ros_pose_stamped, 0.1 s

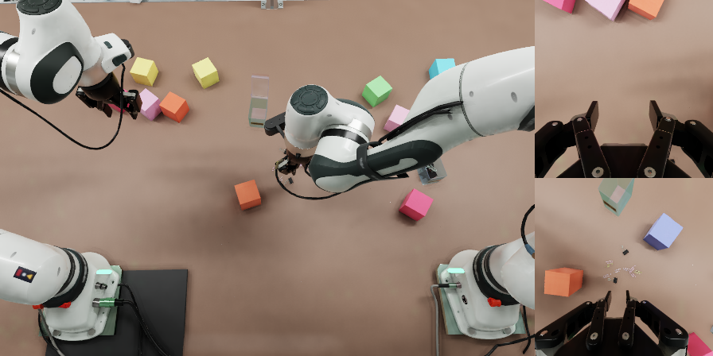R 286 -60 101, 1 -1 -100, 46 -89 1, 34. L 380 391 241, 0 0 -100, -12 -99 0, 63. Camera -95 17 1036, 35 1 -94, 0 -100 -1
right_pose: {position: {x: 0.2857, y: -0.0601, z: 0.1010}, orientation: {x: 0.972, y: 0.236, z: 0.005, w: 0.006}}
right_gripper: {position: 0.0341}
left_pose: {position: {x: 0.3799, y: 0.3907, z: 0.2412}, orientation: {x: -0.998, y: 0.058, z: 0.002, w: 0.002}}
left_gripper: {position: 0.0627}

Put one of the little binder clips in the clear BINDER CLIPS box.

right_pose: {position: {x: 0.3388, y: -0.0437, z: 0.0813}, orientation: {x: 0.919, y: 0.394, z: -0.003, w: 0.002}}
right_gripper: {position: 0.0339}
left_pose: {position: {x: 0.3798, y: 0.3905, z: 0.2412}, orientation: {x: -0.998, y: 0.058, z: 0.001, w: 0.002}}
left_gripper: {position: 0.0621}
